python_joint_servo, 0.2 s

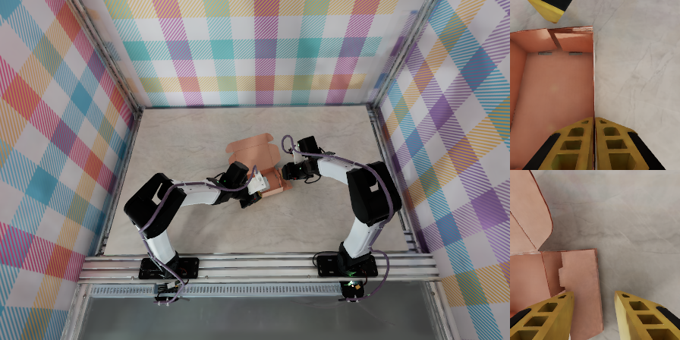R joints 19 102 56 -19 -15 11, 354 -136 37, 30 38 -87, 25 -91 -31, 36. L joints -42 101 47 3 20 23, 264 -8 36, 20 -64 -74, -95 -30 1, 1. Camera -162 0 963, 50 0 -86, -1 -100 -1
right.servo_j([0.337, 1.774, 0.985, -0.334, -0.266, 0.192])
right.gripper.move(0.036)
left.servo_j([-0.732, 1.766, 0.812, 0.059, 0.348, 0.403])
left.gripper.move(0.001)

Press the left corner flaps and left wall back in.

right.servo_j([0.272, 1.759, 0.921, -0.253, -0.383, 0.170])
right.gripper.move(0.030)
left.gripper.move(0.000)
